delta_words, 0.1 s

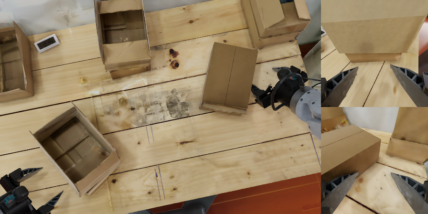R 282 1042 340, -39 69 61, 84 0 54, 78. L -282 1026 55, 54 65 53, 70 1 -72, 78. Camera 1071, 0 97 24, 100 0 0

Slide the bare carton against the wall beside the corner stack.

R left 2 down 1 near 2 tipaway 0 open 1 L tipaway 0
